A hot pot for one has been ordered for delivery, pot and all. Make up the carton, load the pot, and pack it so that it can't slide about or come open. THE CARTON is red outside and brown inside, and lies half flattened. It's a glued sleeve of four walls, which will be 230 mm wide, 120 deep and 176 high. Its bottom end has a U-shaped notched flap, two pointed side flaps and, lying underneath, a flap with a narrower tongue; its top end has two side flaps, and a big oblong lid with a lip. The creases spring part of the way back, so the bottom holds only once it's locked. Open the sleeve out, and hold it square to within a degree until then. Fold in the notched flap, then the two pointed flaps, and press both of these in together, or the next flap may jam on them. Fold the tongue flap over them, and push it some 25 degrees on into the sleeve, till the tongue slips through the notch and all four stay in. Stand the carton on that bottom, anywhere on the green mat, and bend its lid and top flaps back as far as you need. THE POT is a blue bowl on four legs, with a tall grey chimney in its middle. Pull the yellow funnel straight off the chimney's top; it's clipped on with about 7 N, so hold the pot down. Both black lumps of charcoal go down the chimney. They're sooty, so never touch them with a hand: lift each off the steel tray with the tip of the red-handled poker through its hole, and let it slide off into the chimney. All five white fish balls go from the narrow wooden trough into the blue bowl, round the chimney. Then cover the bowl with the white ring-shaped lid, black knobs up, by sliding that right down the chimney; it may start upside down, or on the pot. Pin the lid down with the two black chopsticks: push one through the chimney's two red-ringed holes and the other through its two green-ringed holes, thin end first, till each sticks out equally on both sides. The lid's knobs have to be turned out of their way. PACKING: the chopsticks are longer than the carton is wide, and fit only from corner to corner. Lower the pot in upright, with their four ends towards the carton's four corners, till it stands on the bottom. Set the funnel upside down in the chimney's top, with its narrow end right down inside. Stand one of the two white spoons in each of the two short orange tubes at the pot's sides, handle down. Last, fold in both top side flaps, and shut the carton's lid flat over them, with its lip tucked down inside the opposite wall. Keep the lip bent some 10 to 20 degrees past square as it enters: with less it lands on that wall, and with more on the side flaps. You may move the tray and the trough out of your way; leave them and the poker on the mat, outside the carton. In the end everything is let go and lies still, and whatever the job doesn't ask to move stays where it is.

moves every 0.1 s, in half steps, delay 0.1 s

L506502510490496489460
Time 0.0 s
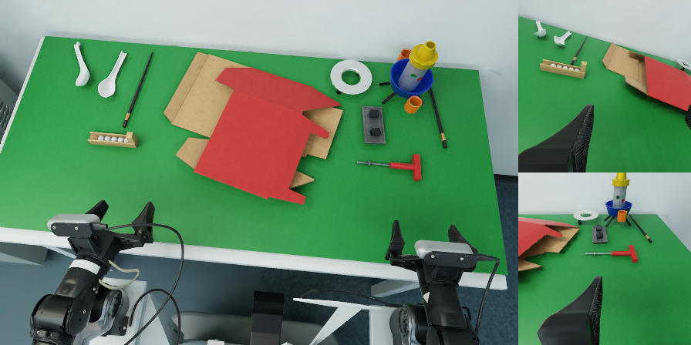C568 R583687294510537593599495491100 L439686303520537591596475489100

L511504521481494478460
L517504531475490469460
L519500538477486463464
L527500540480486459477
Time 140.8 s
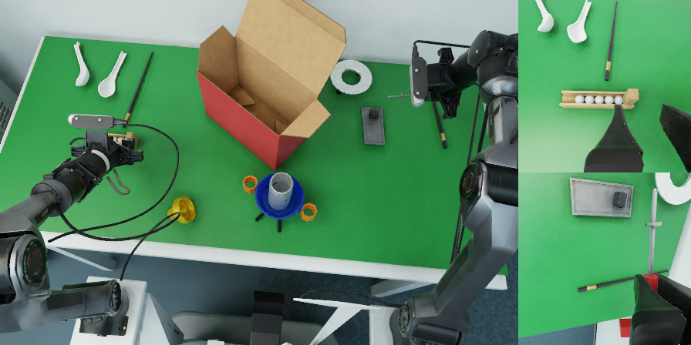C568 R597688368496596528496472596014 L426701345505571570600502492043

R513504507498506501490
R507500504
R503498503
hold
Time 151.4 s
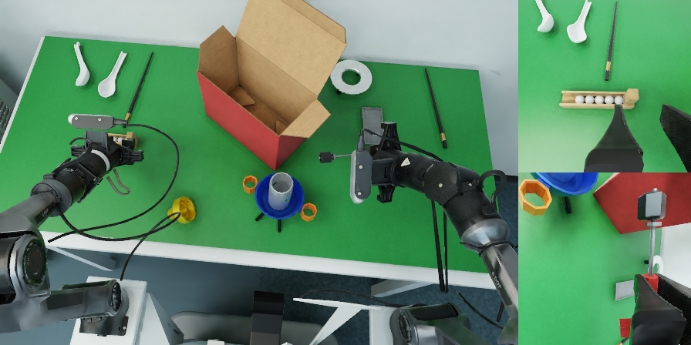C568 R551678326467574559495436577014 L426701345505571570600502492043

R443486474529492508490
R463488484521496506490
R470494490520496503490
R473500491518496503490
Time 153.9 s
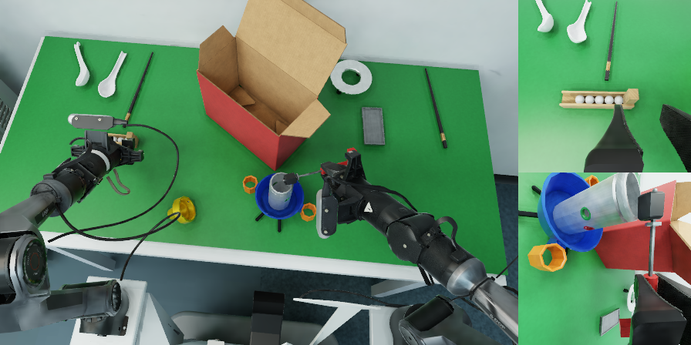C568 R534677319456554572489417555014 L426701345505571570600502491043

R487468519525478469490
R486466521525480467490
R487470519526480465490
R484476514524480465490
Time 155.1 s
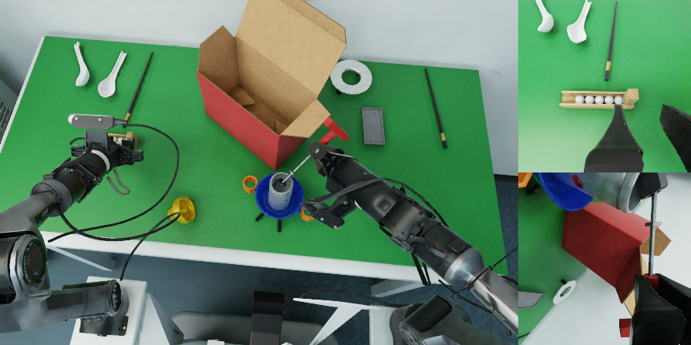C568 R527665324451546574435424505014 L426701345505571570600502491043

R480482507525482469490
R488488507518490480490
R496494509509496488490
R499498510503502495490
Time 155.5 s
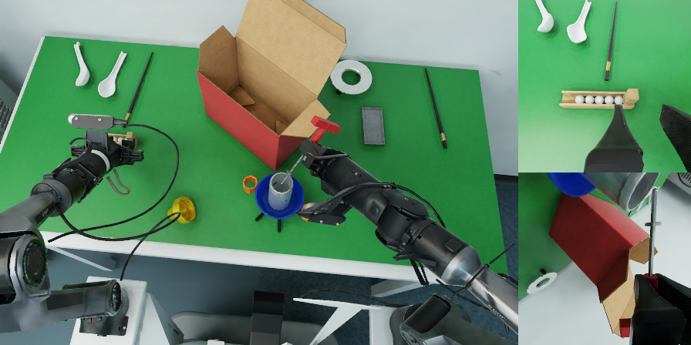C568 R524663324449544574426433488014 L426701345505571570600502491043

R502500509
R502474509
R504452509
R504454507
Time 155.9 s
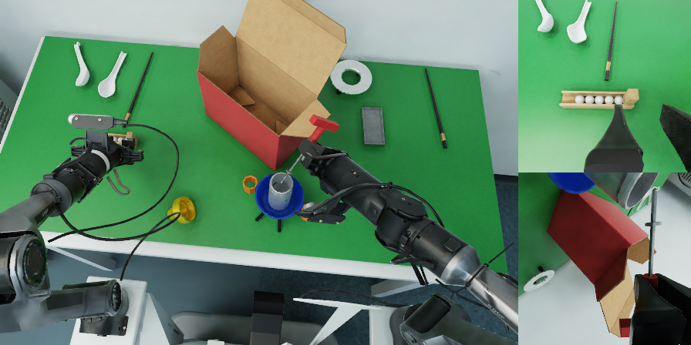C568 R524661325449543575425435487014 L426701345505571570600502491043

R503470503
R504488501
R505494503
R505492505
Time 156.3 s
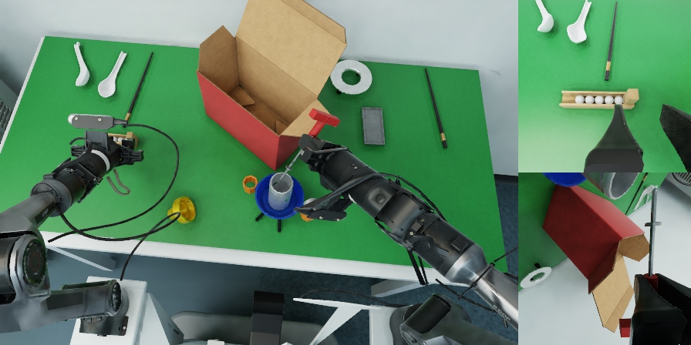C568 R523658324449544574425435487014 L426701345505571570600502491043

R505492505
R507492506
R505492505
R505492505
R505492505
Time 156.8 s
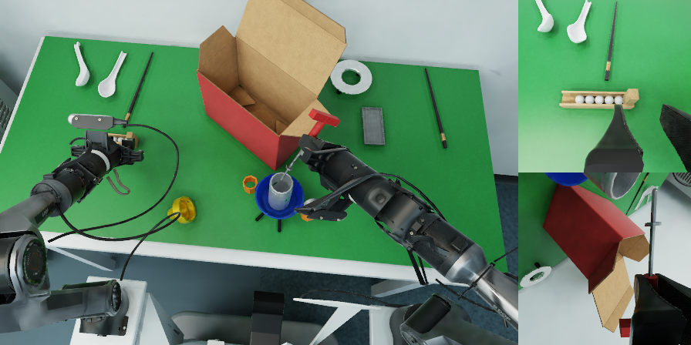C568 R523658324449544574425436487014 L426701345505571570600502491043

R505492505
R505492505
R505492505
R505492505
R505492505
R505492503
R503496503
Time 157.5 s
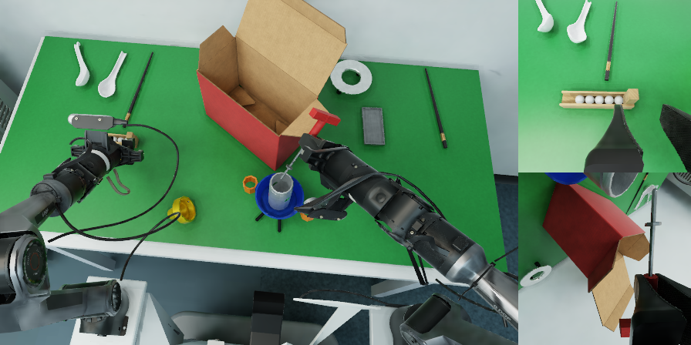C568 R523657325450544574425435488014 L426701345505571570600502491043

R503498503
hold
hold
hold
hold
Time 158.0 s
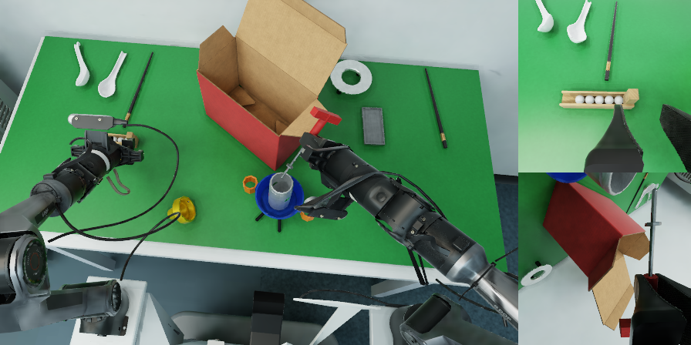C568 R524657325450544575425435488014 L426701345505571570600502491043

R521504508489512501490 L502516517
R538510512479522503490 L503534534
R550516515470528502490 L506546549501502498500
R554520516466530503490 L505550553
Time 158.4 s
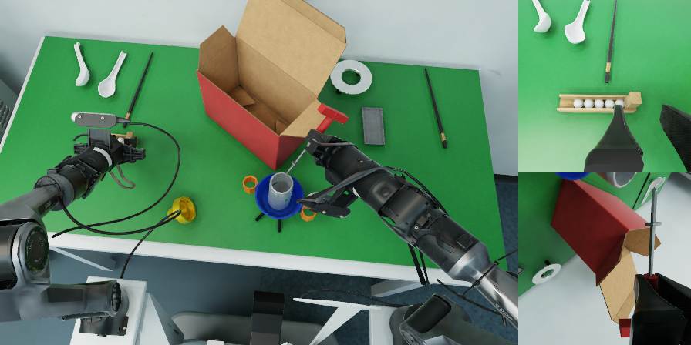C568 R528657326455548575425434498014 L426704348505571570600503490043

R552528514464530503490 L504536540
R552534514462528502490 L502524525
R552542514462528502490 L501512511
R552548516460528502490 L501508504
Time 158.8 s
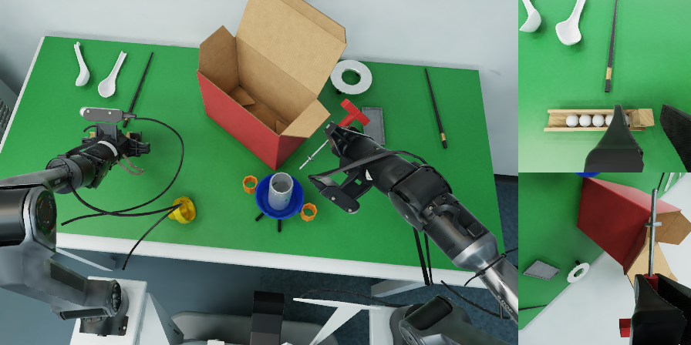C568 R536659328466559573428434520013 L426709354506571570599502490043

R550552515460528502490 L501504502501498498460
R550556515462530502490 L501504502501498498460
R550558513462530502490 L502480501499498498473
R550560513462530504490 L502456501499498498488
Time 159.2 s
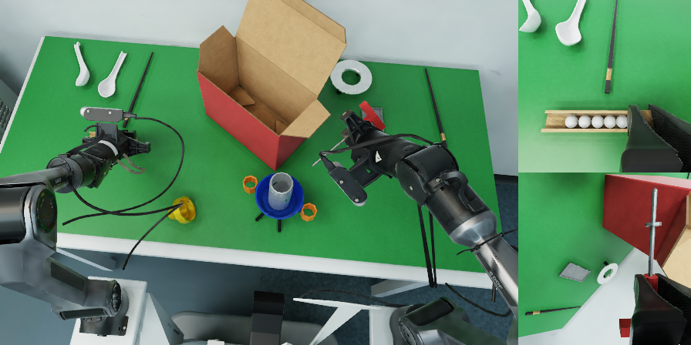C568 R545666331477574563435440547014 L426709354506571570600502490014

R551562511462530504490 L500436500498498499488
R551562511463532507490 L498426499499500502488
R549564509463532507490 L496452499
R549564509463532507490 L496476499
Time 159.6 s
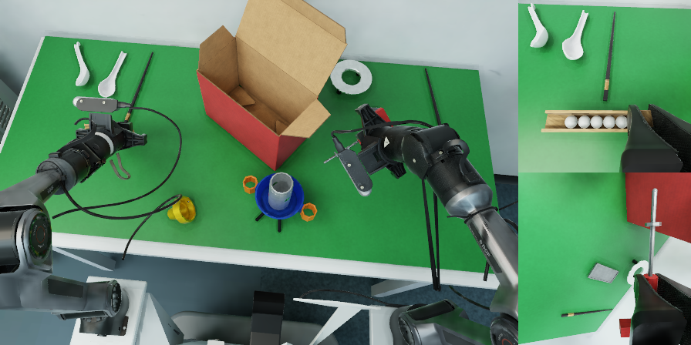C568 R554675334485585550447450568014 L427699355506571570599501490014

R550566507463532507490 L496494499
R550566505463532509490 L496498499
R550568505463532509490 L496498499
R549568503463532509490 L496498501
